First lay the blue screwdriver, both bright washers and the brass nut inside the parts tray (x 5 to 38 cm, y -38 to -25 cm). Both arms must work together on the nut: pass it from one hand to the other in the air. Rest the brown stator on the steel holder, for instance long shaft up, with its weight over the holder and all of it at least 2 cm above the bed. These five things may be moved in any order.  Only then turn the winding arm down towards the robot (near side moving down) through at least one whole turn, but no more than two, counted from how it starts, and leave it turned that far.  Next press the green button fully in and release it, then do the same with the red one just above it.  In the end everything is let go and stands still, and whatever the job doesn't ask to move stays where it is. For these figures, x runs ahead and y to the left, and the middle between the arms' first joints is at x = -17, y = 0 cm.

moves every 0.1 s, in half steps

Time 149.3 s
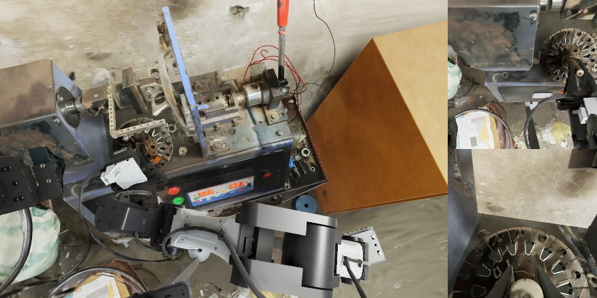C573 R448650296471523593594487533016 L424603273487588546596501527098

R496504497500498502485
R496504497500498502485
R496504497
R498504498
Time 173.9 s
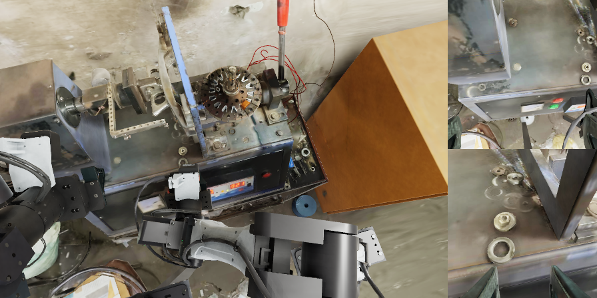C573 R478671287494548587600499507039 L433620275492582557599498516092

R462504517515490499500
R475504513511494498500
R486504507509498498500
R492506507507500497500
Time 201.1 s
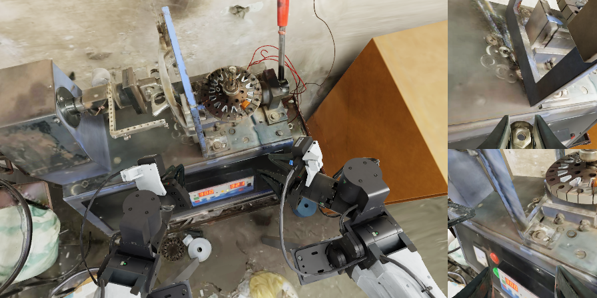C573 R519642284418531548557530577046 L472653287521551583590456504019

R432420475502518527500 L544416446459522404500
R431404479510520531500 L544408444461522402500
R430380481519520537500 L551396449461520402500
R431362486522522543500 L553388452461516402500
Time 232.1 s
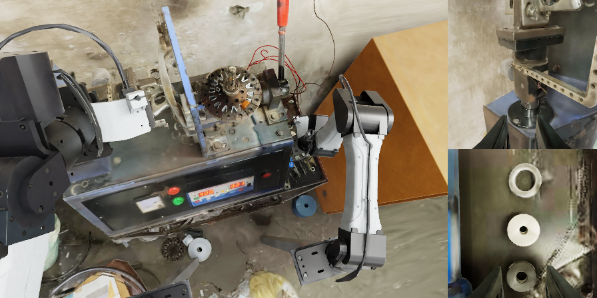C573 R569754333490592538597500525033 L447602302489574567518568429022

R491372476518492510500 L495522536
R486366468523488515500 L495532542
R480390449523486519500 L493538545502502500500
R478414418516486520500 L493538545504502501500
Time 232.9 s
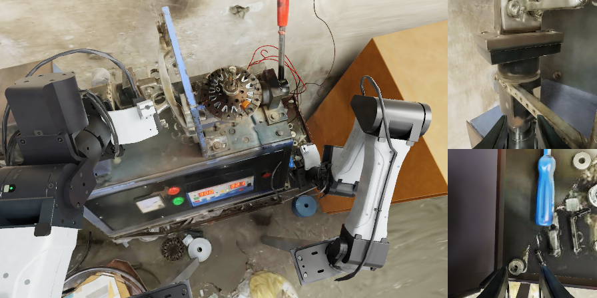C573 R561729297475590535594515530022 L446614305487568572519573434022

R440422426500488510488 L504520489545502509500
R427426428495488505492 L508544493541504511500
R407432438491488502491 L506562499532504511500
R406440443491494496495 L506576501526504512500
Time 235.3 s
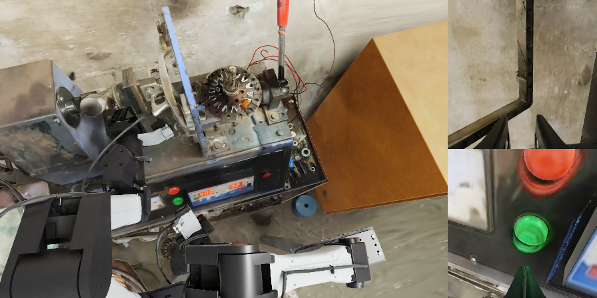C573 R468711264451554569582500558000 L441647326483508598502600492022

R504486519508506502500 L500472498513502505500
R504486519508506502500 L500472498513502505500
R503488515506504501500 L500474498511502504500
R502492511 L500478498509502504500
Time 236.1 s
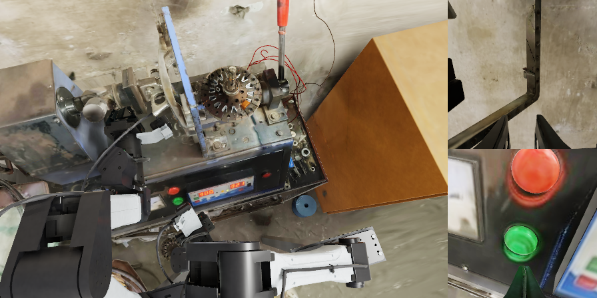C573 R469710266453551572583498556000 L441643327484501599499600499022

L498504498
R496498499 L498504498
R496498499 L500504498
L500504500
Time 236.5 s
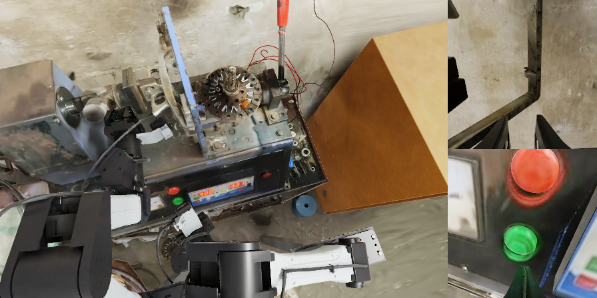C573 R469710266453551572583498556000 L441643326484501599499600499022

R496498499 L500506500
R496498499 L500506500
L500506500
L500506500
L500504500
L500504500
L500504500
L500504500
L500504500
R493494503 L507510467492500498500
R490490508 L514516435486502499500
R490490508 L523512409474504497500
R489492502 L528494406470504496500
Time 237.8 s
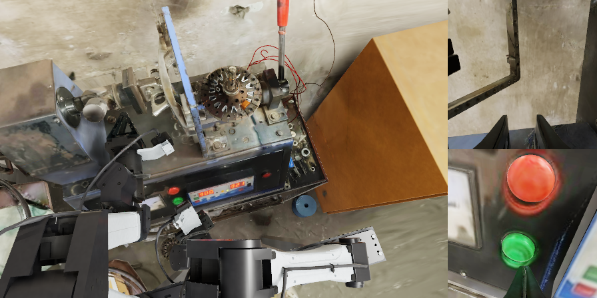C573 R468709268453551573584499555000 L442645316484509598500600491022

R493498496 L531482421468506495500
R495500495 L535494430460508494500
R495500495 L533510440451508492500
R495500495 L533522440444508492500
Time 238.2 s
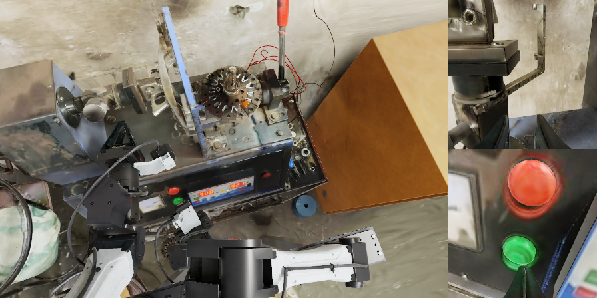C573 R468709268453550573584499555000 L446634307488514598501599486022

R497500495 L535514448441510490500
R497502495 L538496457443510490500
R499502496 L538470467443510488500
L538458473442510486500
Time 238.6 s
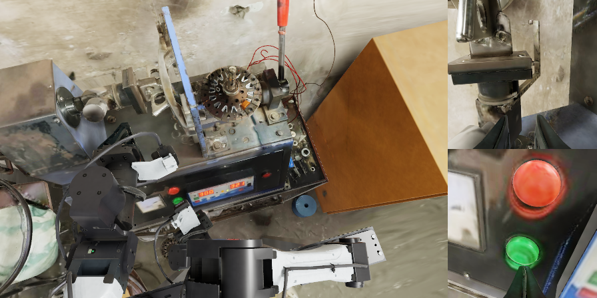C573 R467709268453551572583499556000 L451625303493534594505594466022

L532452486444508484500
L528452494448506485500
L518468502450504487500
L511478504451504490500
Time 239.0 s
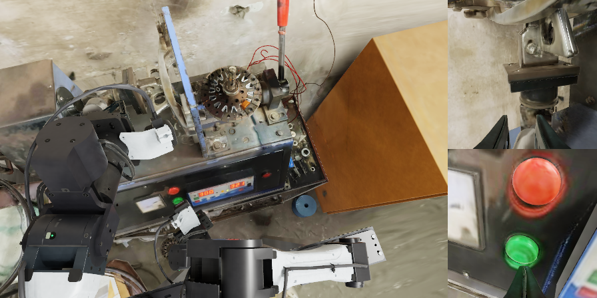C573 R468709268453551572583499556000 L454611307497549587510587451022

L503482507455502493500
L496480507458500493500
L489482506462498494500
L481484504464496495500
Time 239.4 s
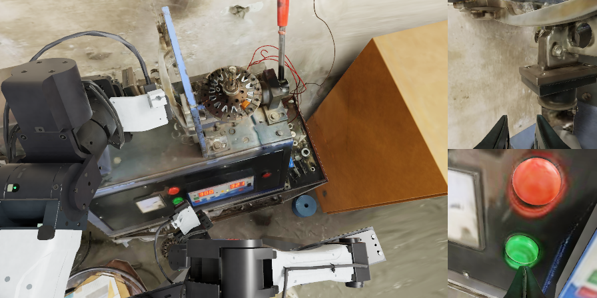C573 R468709268453551572583499556000 L453604313497561579512579439022

L478492499464496495500
L476496497464496497500
L473504492464496497500
L470508490464496497500
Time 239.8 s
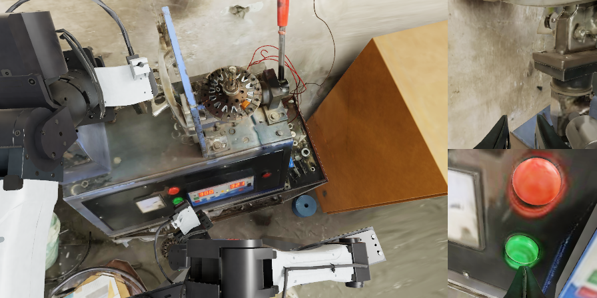C573 R468709268453551572583499556000 L447601317494570571515571431022

L457520491464494498500
L446530493464492498500
L454548496467494499500
L466562497472496498500
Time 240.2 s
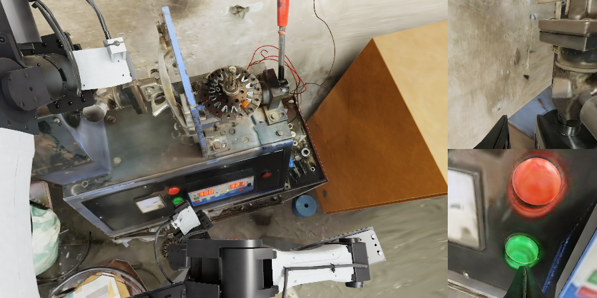C573 R468709268453551572583499556000 L438605320490578561521562424022

L494558462468500495500
L512546431466502495500
L519548418466502495500
L524550415469502493500
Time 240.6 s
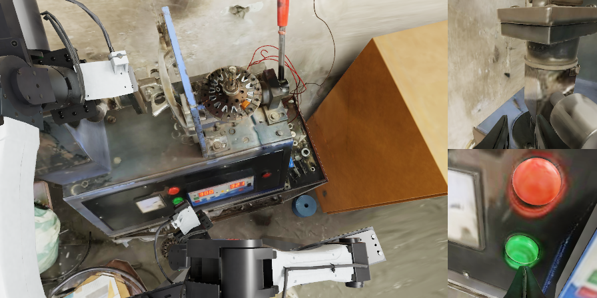C573 R468709268453551572583499556000 L438613315491586551523552417022

L521546429484502497500
L518542443498502500500
L515552448508504502500
L513556458514504503500
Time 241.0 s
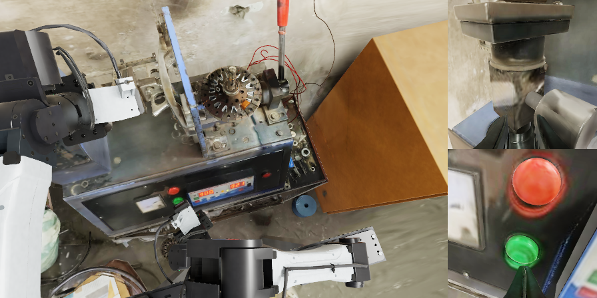C573 R468709268453551572583499556000 L439619309490583555523556420022

L510558473522504505500
L508552489527504508500
L505536505535504509500
L503522513541506511500
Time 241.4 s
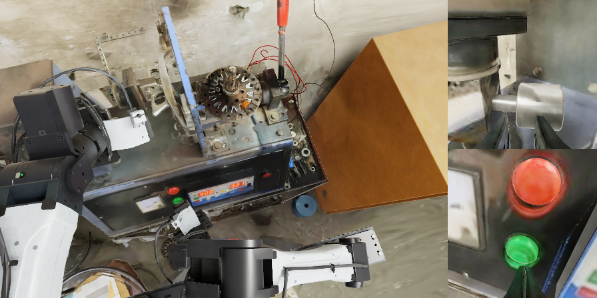C573 R468709268453551572583499556000 L439630305488576564521565427022

L502510519545506511500
L501506523547506512500
L501500527546506514500
L501498527546506514500
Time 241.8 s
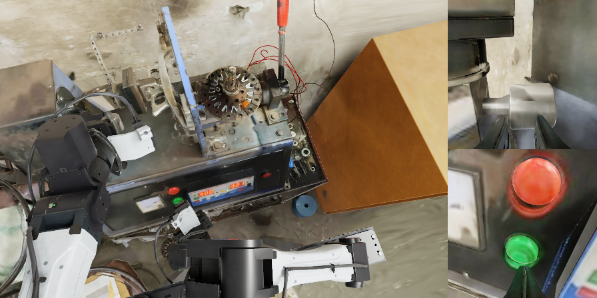C573 R468709268453551572583499556000 L439634306486561578517579441022

L499496526546506514500
L499494526546506514500
L499492526544506513500
L501488527542506513500
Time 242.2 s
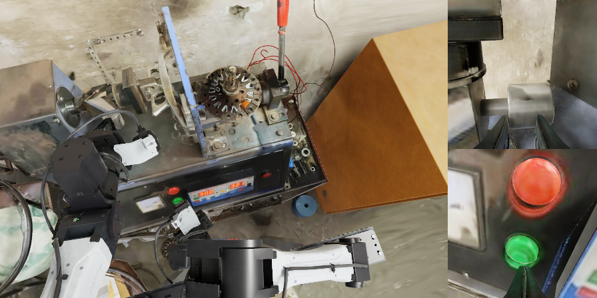C573 R468709268453551572583499556000 L438636308484545588513589456022

L502488531540506513500
L502488531538506512500
L502486529538506512500
L502482527540506513500
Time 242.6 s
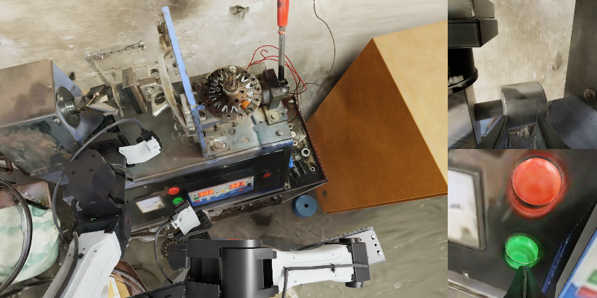C573 R468709268453551572583499556000 L438639312483529594509596472022

L501498527532506511500
L499512526525504509500
L500502520517504508500
L499484512515504507500
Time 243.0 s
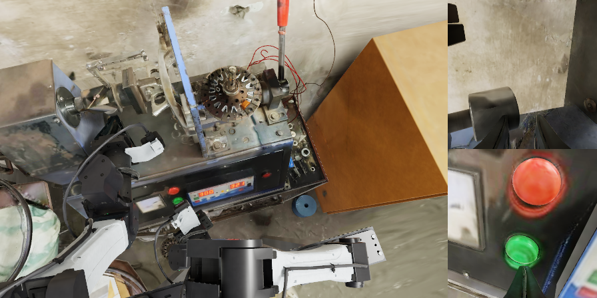C573 R468709268453551572583499556000 L438645315483523596506597478022

L501470506513504507500
L501470506513504505500
L501472506511502504500
L501474506511502504500
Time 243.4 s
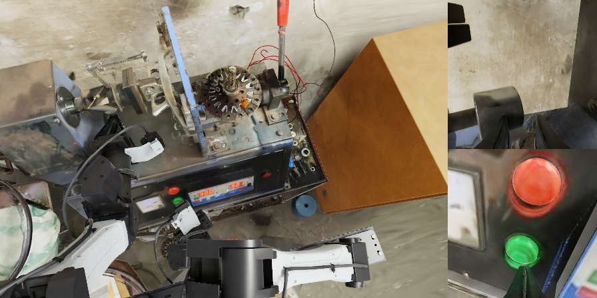C573 R468709268453551572583499556000 L438644315483521596506598479022

L501476506509502504500
L501480506507502504500
L501482506505502503500
L501486504
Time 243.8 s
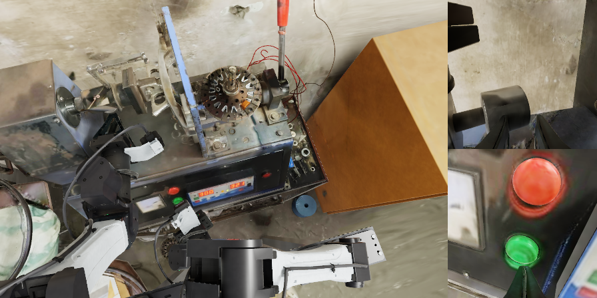C573 R468709268453551572583499556000 L438643315484519597504598481022

L501488504
L501490504
L501492504
L501492504
L501492504
L511508468489502496500
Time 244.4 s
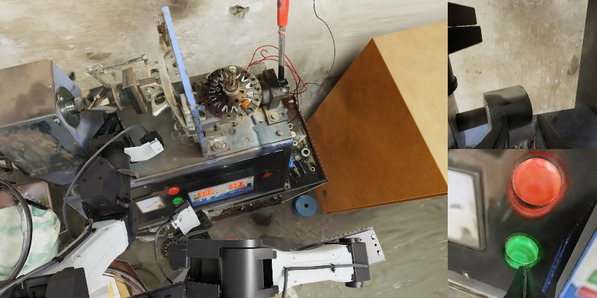C573 R468709268453551572583499556000 L438642315484518597503598482022

L522522433477506493500
L534508417468510487500
L541522413452514484500
L544520438445518480510
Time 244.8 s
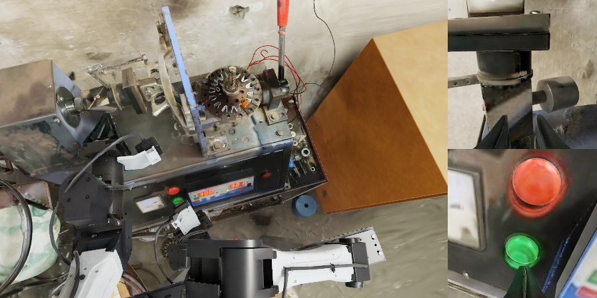C573 R468709268453551572583499556000 L441626307489514598503599487024

L543510460441520477510
L541492472444520476526
L541486468446520476521
L542488464446520476538
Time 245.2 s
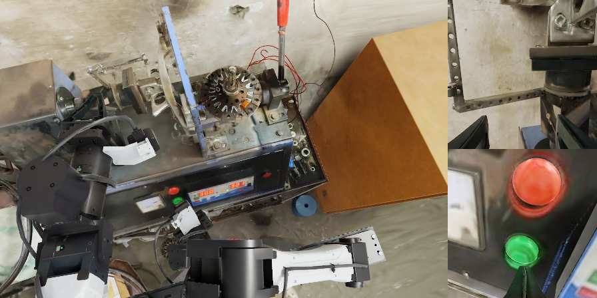C573 R468709268453551572583499556000 L447608307501520598506598480059

L540488464445520478528
L535494487443520480514
L533500507443518480500
L522514529448514483500
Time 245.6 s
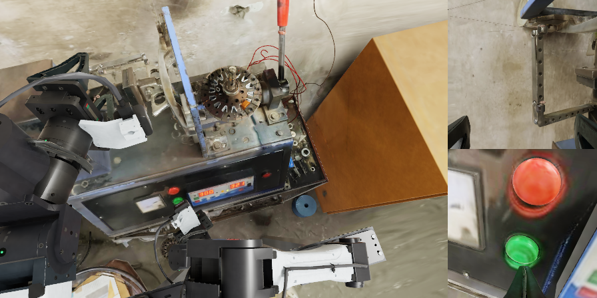C573 R468709268453551572583499556000 L452589310512527596507596472079

L515522538454510486500
L511546517459506489500
L509560498465502491500
L508574481465500491500
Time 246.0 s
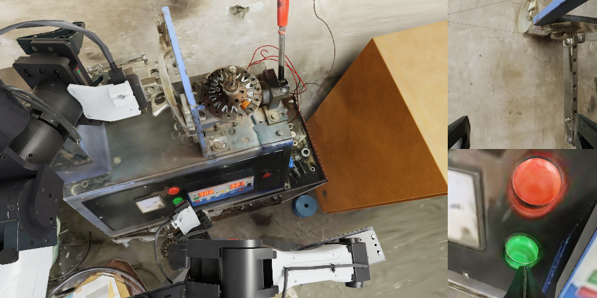C573 R468709268453551572583499556000 L452585316515532594508594467079

L506572481467500491500
L506568483471500492500
L505562485473500492500
L505558487475500493500
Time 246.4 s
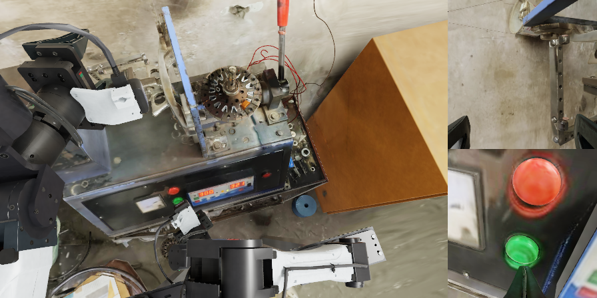C573 R468709268453551572583499556000 L453588315516536592509592462079

L504552489479500494500
L502542490482500496500
L502532492488500498500
L501522496492500498500
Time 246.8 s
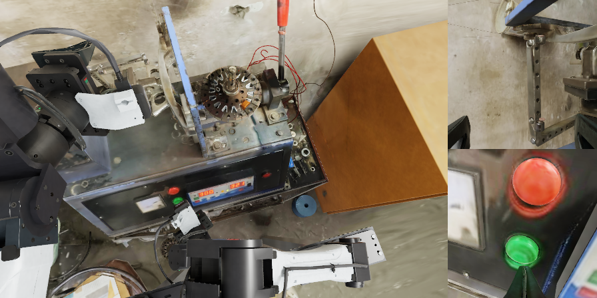C573 R468709268453551572583499556000 L453592313517542589511589456079

L500514498
hold
hold
hold
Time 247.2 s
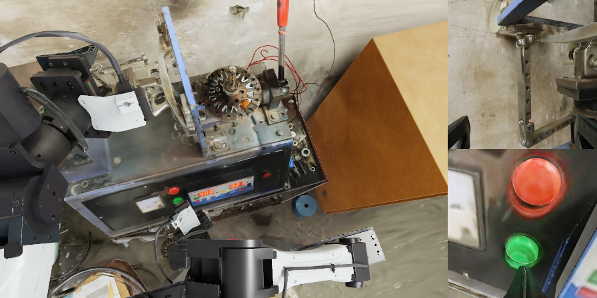C573 R468709268453551572583499556000 L453594313517544588512588454079

L500496502
L500496502
L500496502
L500496502
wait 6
L502500519504498501500
L502504537506498501500
L505514556
L505522564
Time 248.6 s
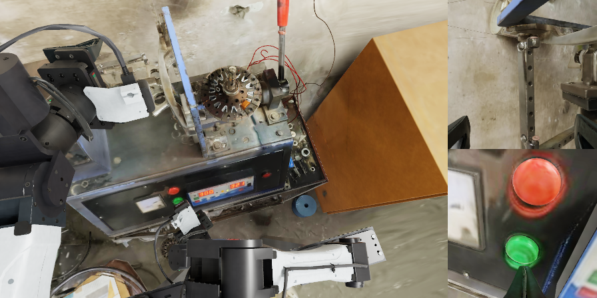C573 R468709268453551572583499556000 L454597319518544588511588454079

L508522559502496500500
L507516553502496500500
L503496533504496501471
L500482518506496501471
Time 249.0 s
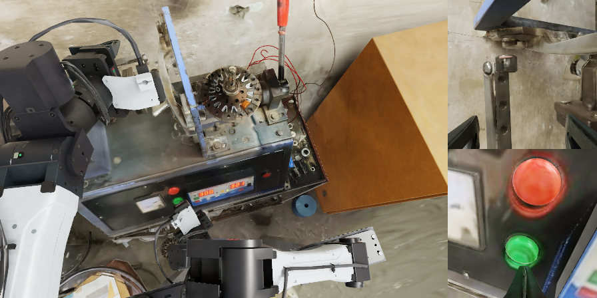C573 R468709268453551572583499556000 L455605326518547586512586451058

L496468509508496502485
L496466507510496502500
L497468505508496502500
L497472505508496502500
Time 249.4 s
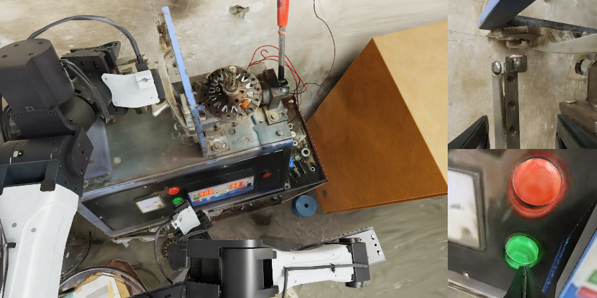C573 R468709268453551572583499556000 L455603326518545587512587452051

L497476504506496501469
L498484502504498501469
L498492500502498500485
hold
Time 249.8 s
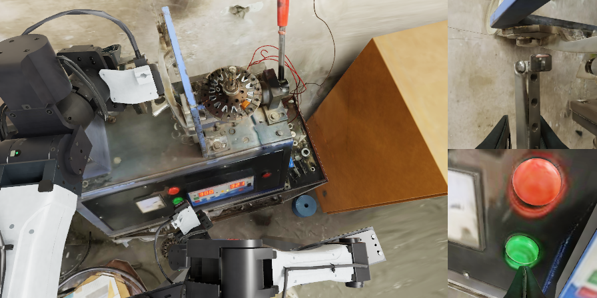C573 R468709268453551572583499556000 L455601327516544589512588454020

hold
hold
L501502496498500500486
L501504496496500499486
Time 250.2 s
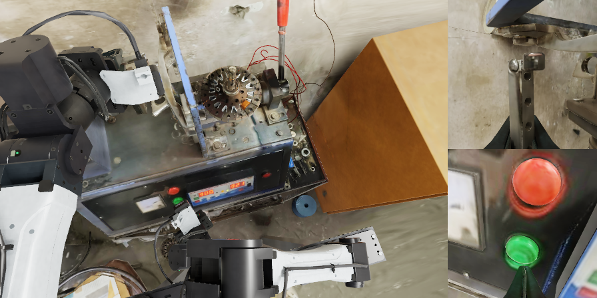C573 R468709268453551572583499556000 L455602326516545588512587453012

L507508469492498498494
L512514441486496497500
L517526418484496497500
L523536399480496496500
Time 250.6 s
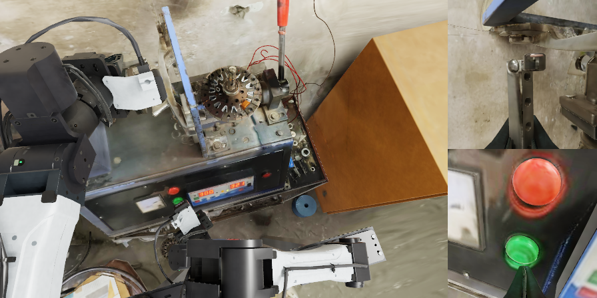C573 R468709268453551572583499556000 L455602323513546588512587453012

L526546395483500494490
L526550405485500493490
L526560416495504495514
L524568423503504496500
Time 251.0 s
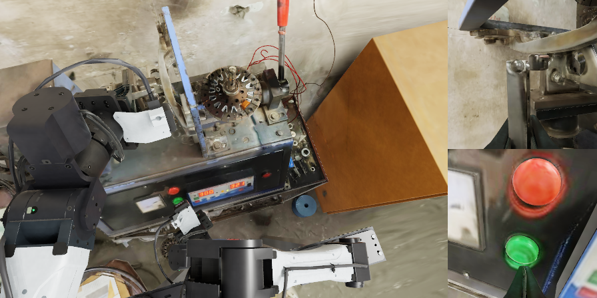C573 R468709268453551572583499556000 L458607312512547587513586451012

L522580435507506497512
L518590455508506500500
L514602472508506500506
L513612478506506501506
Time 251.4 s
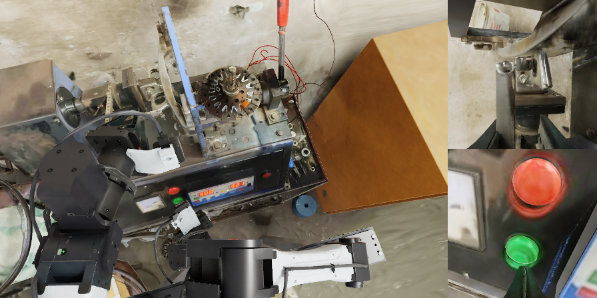C573 R468709268453551572583499556000 L461614304514537592513591461027

L508636483494506501500
L504650482485504501500
L503618486484504501500
L501582488485504501500
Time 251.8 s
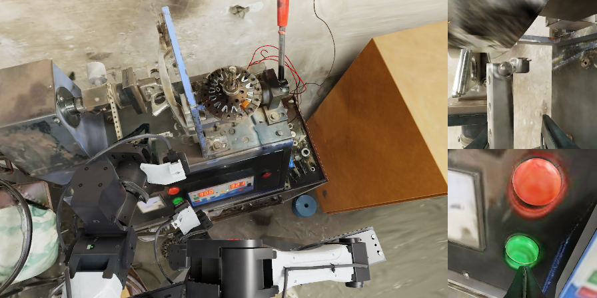C573 R468709268453551572583499556000 L461631302515538591512591460030

L498540479489504502507
L499522467491504502507
L496512452491504502507
L492508441491504502500
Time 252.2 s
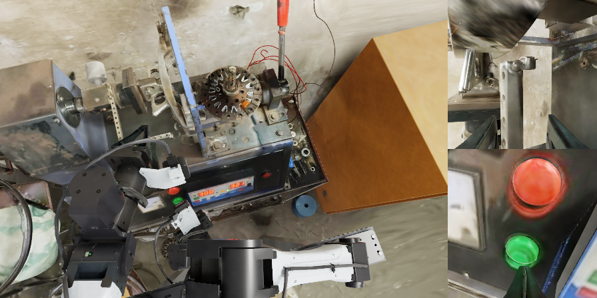C573 R468709268453551572583499556000 L461628299516536592512592462039

L483508427487504501500
L478514418484504501500
L480518412481504502500
L484518411479506502500
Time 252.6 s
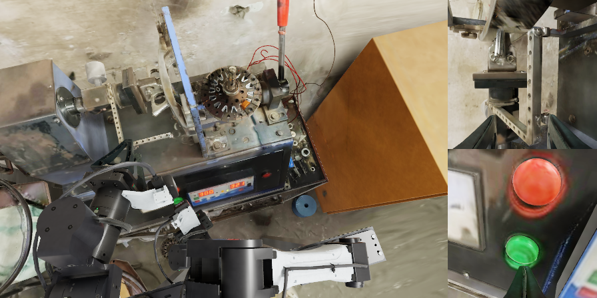C573 R468709268453551572583499556000 L457621289514533593512593465040

L495530436479508502500
L502536462480508500500
L510532482484510499500
L506530489486506499500
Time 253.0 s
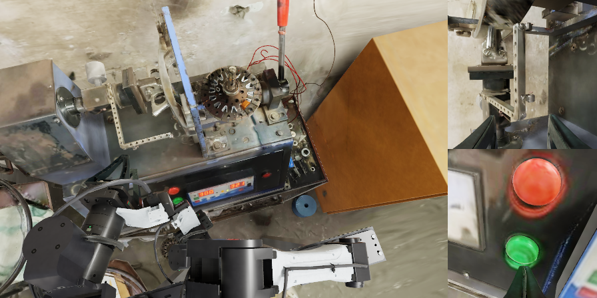C573 R468709268453551572583499556000 L456622283515537592512591461040

L504522493490506500500
L503518495492504500500
L503514496494504501500
L502508498
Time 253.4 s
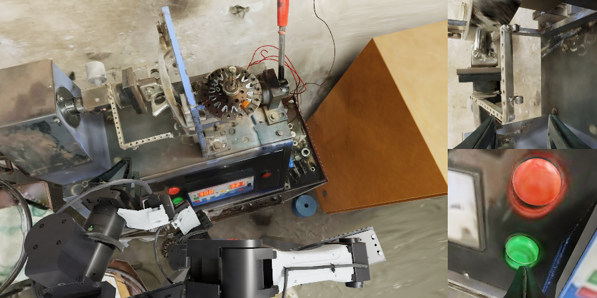C573 R468709268453551572583499556000 L457625282517540590511590457040

hold
hold
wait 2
R494506509
R488510518500498500500
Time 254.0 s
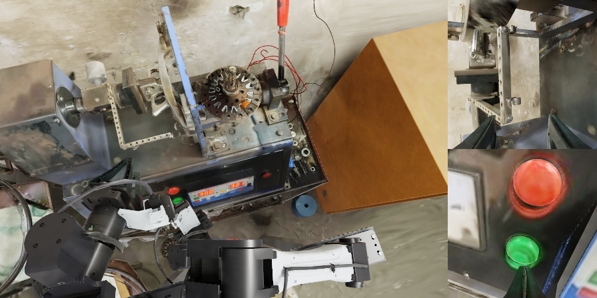C573 R467709268453551572583499556000 L457625282517541590511590457040

R483514521
R489522524
R498530518499496494500
R507536508498494491500
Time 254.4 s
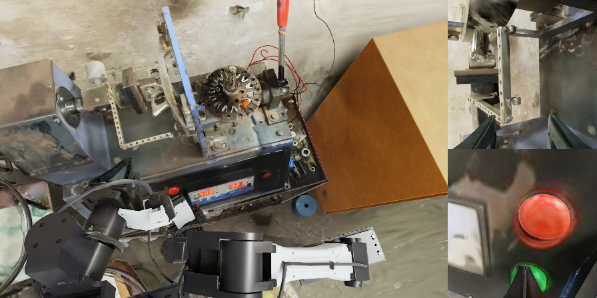C573 R463707272452548573584501555000 L457625282517541590511590457040

R509538506498496491500
R506538509498496491500
R505538513497498493500
R507540516497498493500
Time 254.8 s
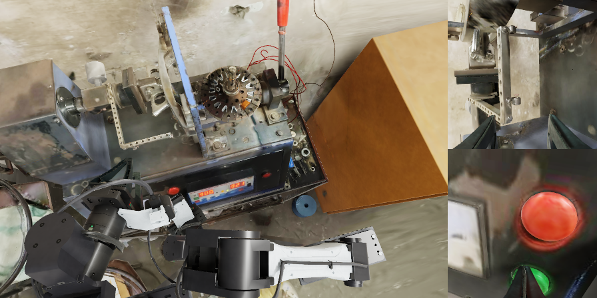C573 R462708273451548572583501556000 L457625282517541590511590457040

R511538517498500491500
R512536511496500491500
R514534513496500491500
R516534513496500491500
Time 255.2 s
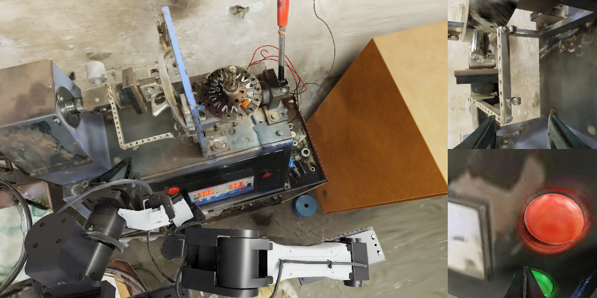C573 R462709273450548572583502556000 L457625282517541590511590457040

R518536512498500489500
R518534512498500489500
R518534514498502489500
R518534514498502491500
